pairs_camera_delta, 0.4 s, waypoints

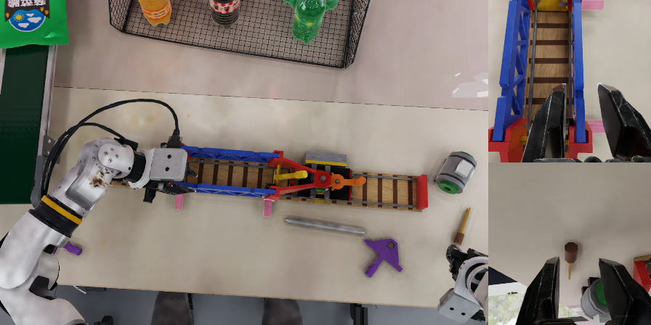R 395 167 790, 18 -16 97, -90 -42 10, 30. L -96 36 772, 71 25 66, -9 96 -27, 23. Camera 850, 0 -26 -97

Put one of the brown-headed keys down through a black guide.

R: position x=+8 y=-7 z=-6 rotation rx=+0.9 ry=+1.6 rz=+0.0 grip=+1 | L: position x=+0 y=+0 z=+0 rotation rx=+0.1 ry=+0.0 rz=+0.0 grip=+1
